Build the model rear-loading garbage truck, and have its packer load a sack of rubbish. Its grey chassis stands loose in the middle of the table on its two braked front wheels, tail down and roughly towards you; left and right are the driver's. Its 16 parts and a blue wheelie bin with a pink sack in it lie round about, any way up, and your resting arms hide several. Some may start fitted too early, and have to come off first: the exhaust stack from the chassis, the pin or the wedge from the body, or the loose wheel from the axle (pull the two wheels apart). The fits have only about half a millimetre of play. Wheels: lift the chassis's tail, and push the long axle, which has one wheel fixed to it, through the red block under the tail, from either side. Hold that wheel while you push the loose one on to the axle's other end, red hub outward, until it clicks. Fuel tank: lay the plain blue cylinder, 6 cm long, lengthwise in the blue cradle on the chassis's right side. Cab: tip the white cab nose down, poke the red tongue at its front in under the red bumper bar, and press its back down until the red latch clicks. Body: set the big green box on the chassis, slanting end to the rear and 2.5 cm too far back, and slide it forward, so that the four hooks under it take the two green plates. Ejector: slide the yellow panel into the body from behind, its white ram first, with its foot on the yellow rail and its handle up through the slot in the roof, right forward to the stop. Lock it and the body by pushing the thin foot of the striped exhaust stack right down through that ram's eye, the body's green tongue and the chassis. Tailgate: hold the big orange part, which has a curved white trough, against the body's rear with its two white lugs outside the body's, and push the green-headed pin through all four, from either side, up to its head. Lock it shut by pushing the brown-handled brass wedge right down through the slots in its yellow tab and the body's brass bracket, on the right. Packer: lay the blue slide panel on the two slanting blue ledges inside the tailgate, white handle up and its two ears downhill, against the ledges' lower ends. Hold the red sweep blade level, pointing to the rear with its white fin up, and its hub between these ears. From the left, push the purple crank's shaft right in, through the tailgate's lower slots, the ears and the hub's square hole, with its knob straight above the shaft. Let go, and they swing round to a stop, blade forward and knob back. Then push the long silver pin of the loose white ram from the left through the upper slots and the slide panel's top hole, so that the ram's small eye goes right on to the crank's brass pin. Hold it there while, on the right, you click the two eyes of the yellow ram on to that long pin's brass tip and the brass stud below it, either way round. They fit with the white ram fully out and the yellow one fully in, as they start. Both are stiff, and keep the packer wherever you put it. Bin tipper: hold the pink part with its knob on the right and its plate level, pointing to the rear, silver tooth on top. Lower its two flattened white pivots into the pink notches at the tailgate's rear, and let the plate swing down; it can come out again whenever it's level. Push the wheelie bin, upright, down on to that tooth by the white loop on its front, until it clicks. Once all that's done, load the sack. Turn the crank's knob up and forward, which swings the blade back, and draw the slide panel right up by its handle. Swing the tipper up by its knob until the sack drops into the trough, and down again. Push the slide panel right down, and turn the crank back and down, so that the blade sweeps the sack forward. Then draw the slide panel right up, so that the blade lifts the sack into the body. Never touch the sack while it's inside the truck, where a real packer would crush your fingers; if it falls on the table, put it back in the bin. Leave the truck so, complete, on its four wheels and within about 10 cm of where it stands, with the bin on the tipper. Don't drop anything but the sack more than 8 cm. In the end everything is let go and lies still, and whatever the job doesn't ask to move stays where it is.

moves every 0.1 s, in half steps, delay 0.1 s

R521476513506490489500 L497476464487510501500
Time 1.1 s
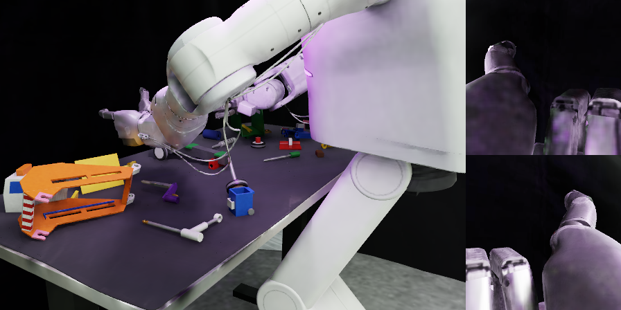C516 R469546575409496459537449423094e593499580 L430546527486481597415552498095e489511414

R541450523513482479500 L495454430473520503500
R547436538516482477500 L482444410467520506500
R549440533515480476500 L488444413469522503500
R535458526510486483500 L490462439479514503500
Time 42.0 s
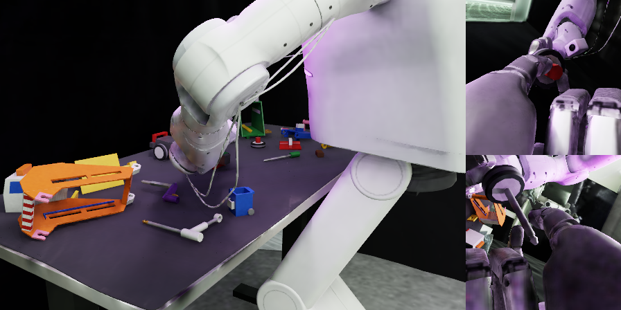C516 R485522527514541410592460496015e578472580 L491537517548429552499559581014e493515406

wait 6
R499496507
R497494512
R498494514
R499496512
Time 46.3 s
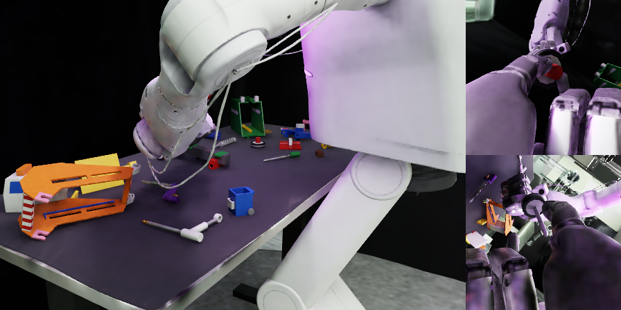C516 R484526535521559422596475507045e575476579 L481537502562453563488574566014e492502392

R499512498507492506500e499518498 L485500476491502509490
R502514499507492506500 L485500476491502509490
R501514497510494507500 L485500476491502509490
R499512498507494506500 L487500480492500506490
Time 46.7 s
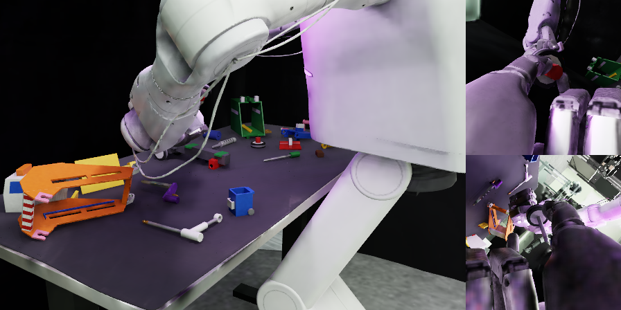C516 R484529534522565427597479511045e574478578 L478537497566462565484578561014e492498389

R499510498507494506500 L487500480491500509490
R499512498508494508500 L485500476491502509490
R500512500508492508500 L483500477491502509490
R500512500510492507500e497514497 L483500477489502509490
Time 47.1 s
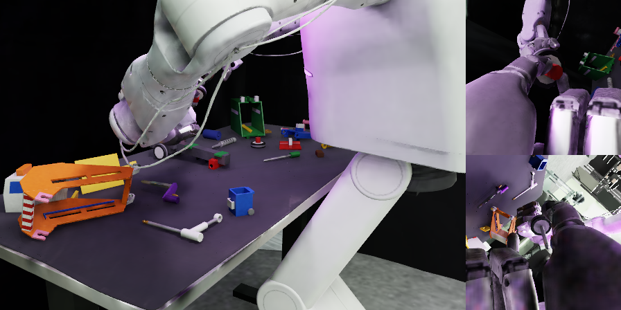C516 R484531534523569431597482514045e573478578 L476537493568469567481580556014e493495386

R499512498510492507500e499514498 L485498476489502509490
R499514498506494504500 L487498480492500508490
R499512498505494507500 L487500480492500508490
R500512500508494508500 L486500478491502509490
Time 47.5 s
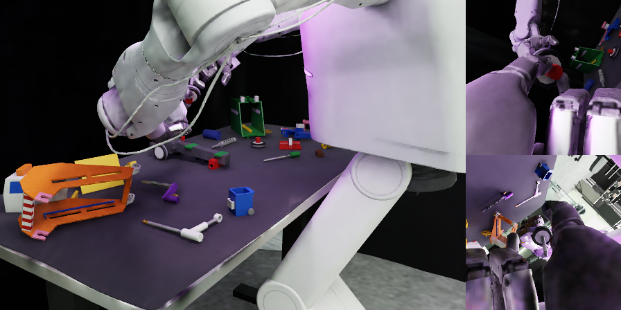C516 R484534534523574437597486519045e572479577 L472537487570480568476583550014e494492383

R500514500508494508500 L485498476491502509490
R499512498508492508500 L485500476491502509490
R501512497509492505500 L485500476491502509490
R499510498507494506500 L487500480492500508490
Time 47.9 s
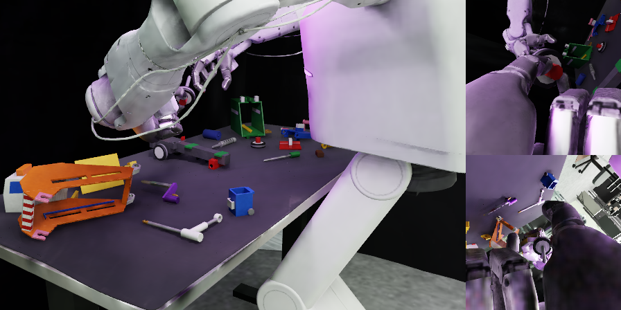C516 R484537534522579443597489523045e572479577 L469537482573489568471585544014e495489381

R499512498507494506500 L487500480492500508490
R500512500507492506500 L484500479491502509490
R499512498508492508500 L483498477489502509490
R499514498508492508500 L485498476489502509490
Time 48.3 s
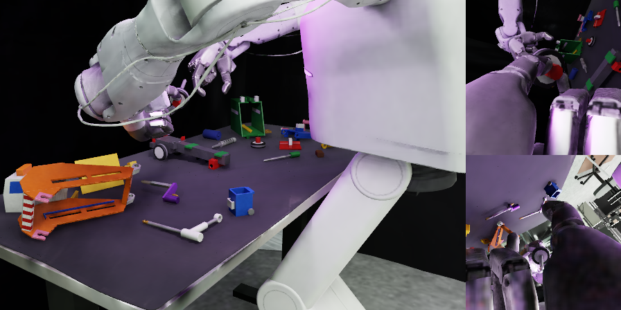C516 R484539534522582448596492527045e571479576 L466537478573497568467586540014e496487379

R499512498508492508500 L485500476491502509490
R500510500507494506500 L487500480492500508490
R500510500507494506500 L487500480492500508490
R499512498507492506500 L486500478491502509490
